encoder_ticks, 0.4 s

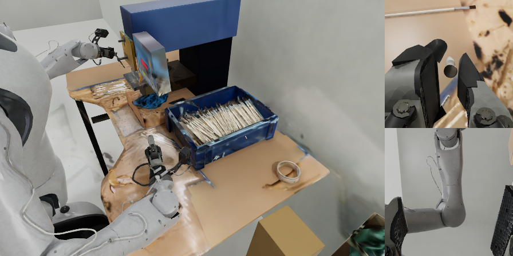R joints -68 -45 47 -81 55 -30 59, 371 -93 143, 20 96 20, 7 19 -98, 63. L joints 91 -57 -120 -96 56 18 -38, 433 668 170, 70 56 -44, 64 -77 4, 7. Camera 212 -709 751, 35 67 -66, 88 -47 0
1278,1539,2587,1127,2675,1702,2723,63,3080,1394,684,952,2689,2254,1613,7

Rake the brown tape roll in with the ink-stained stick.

1268,1536,2589,1123,2695,1712,2718,64,3047,1403,707,981,2710,2280,1618,0
